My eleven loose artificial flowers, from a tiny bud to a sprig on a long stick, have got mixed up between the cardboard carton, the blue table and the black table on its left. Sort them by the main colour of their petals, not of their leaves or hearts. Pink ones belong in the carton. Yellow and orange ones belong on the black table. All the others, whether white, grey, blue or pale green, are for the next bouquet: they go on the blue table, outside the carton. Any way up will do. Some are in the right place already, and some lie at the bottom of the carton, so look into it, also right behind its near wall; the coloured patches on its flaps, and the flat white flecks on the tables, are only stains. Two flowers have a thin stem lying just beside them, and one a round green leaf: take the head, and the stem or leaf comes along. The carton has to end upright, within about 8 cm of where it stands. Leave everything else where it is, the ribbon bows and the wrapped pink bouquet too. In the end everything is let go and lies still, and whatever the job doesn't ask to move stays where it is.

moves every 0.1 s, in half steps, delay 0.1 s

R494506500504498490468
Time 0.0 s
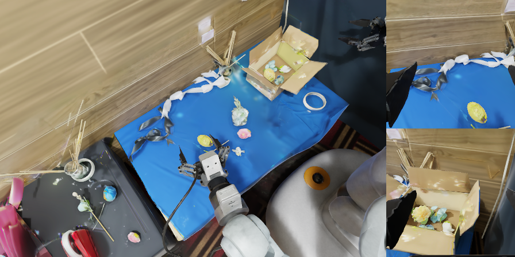C563 R625651420425525562563498577092e729662306 L490653325463528589592503538093e572654184

R487512502509494481468
R477514498513490474475e554444556
R476518497513488471491e563428567
R473522494512486467500
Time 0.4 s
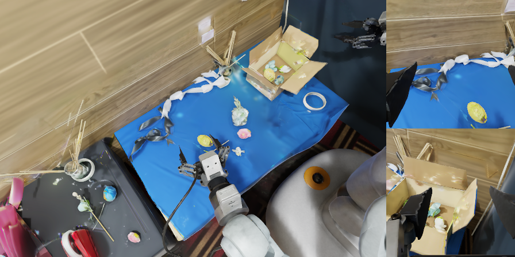C563 R622654421427532560557481580061e735655314 L490653325463528589592503538093e572654184

R477520498515488467500
R474516498515486470500e537428581
R473518497512484470500e535416588
R476524497512482467500
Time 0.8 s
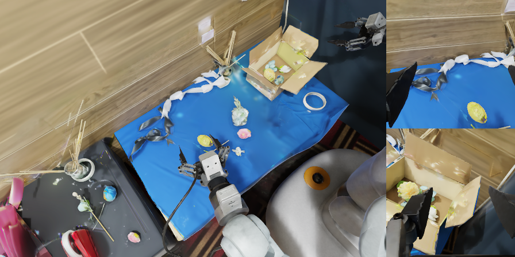C563 R617657421430542557543462582060e743642329 L490653325463528589592503538093e572654184

R480524501513484468500
R480522501512484470500
R477520501512482470500e501408589
R476518502512480470500e494398591
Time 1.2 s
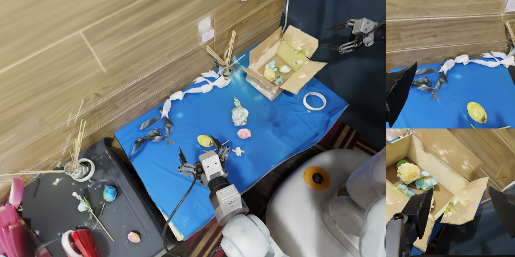C563 R612661421433552553524447582060e744627346 L490653325463528589592503538093e572654184

R479522502510480469500
R480522503510482471500
R480520503510480471500
R480520501509478470500
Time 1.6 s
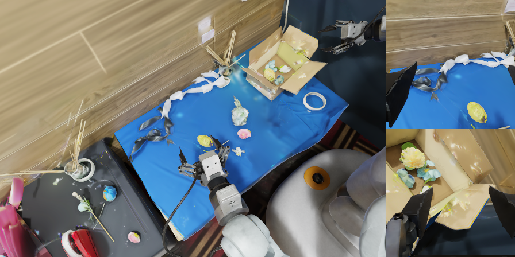C563 R607665421438562548500439579060e740610362 L490653325463528589592503538093e572654184

R480518503510478471500
R480520503509478473500
R480522503506478473500
R480522503506476473500
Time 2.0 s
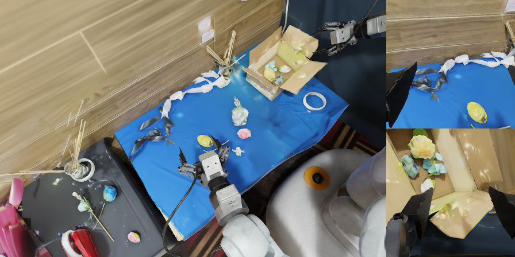C563 R602668421444571542476437573060e731595374 L490653325463528589592503538093e572654184

R480520506508476474500
R482520505508476474500
R482520505506474473500
R480522503505474474500
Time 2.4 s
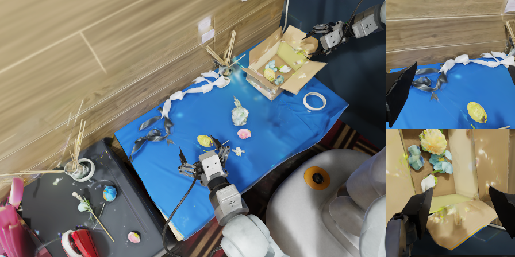C563 R598672420450579536451440564060e719582383 L490653325463528589592503538093e572654184

R480520506506474476500
R480520506503474476500e423438524
R480520506503474476500e420440521
R482518510505474477500
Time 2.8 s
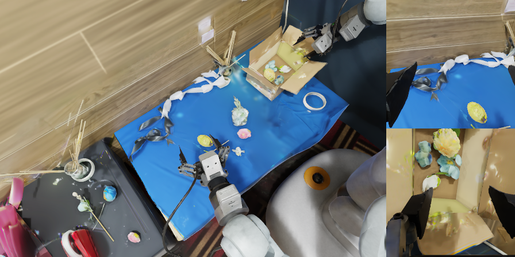C563 R593676420457586529431448550060e704571388 L490653325463528589592503538093e572654184

R482518508502472477500
R483520506502472477500
R480518509502472480500
R478518506499472480500
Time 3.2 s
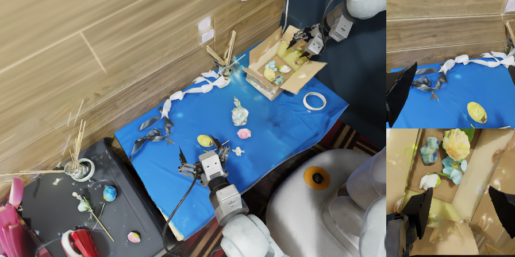C563 R589680420465591522415460533060e690564391 L490653325463528589592503538093e572654184

R478518509499472480500
R476516508499470480500
R478518506499470480500
R476518508499470483500
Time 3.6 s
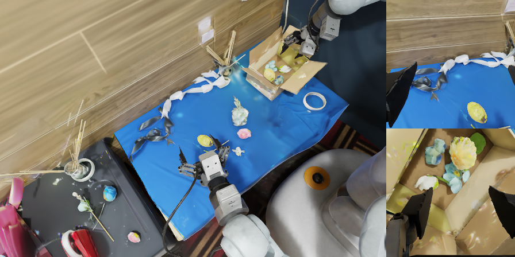C563 R585684420475596514405473514060e676562393 L490653325463528589592503538093e572654184

R478520506497470483500
R479522508497470483500
R476522508497470483500
R476524508495470485500
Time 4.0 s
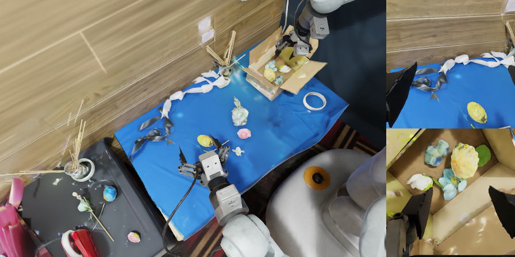C563 R581688420484599507401485492060e663564395 L490653325463528589592503538093e572654184

R476526508494470486500
R478532509494470486500
R479534508494474489500
R483526506497482492500
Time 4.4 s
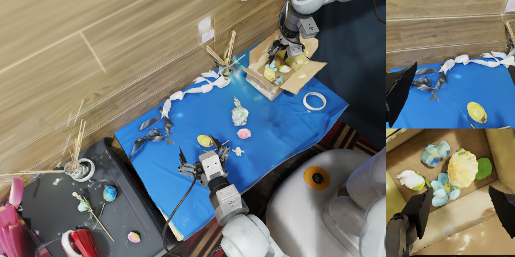C563 R577694420493600499404493471060e652568396 L490653325463528589592503538093e572654184

R490522505498490496500
R493522502
R497522500499498499500
R497518500
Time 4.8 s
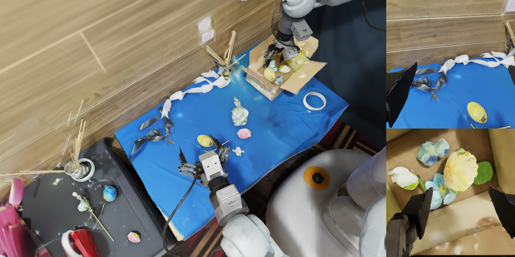C563 R576699421496600498406495467060e647572396 L490653325463528589592503538093e572654184

R497516503499496499500e496520507
R499516501e499522507
R497516500499498499500
R500512500
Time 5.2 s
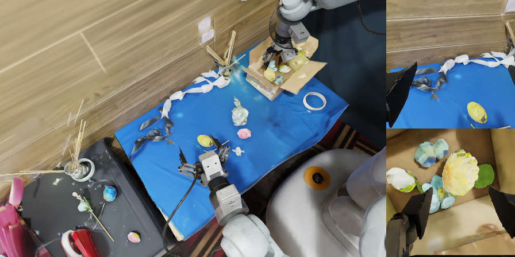C563 R575702421496600497406496465060e646574397 L490653325463528589592503538093e572654184

R499506501
hold
hold
hold
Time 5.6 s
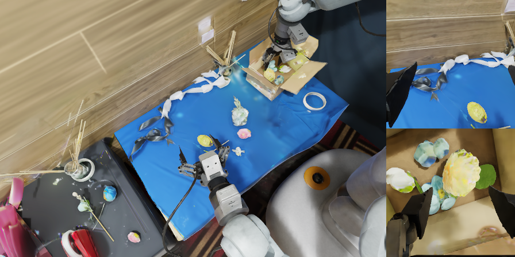C563 R575702421497600497406496465060e647576398 L490653325463528589592503538093e572654184

hold
R500508497500504506500
R501516496500508511500
R505536491499512516500
R504554490499514518500
R505556489499510513500
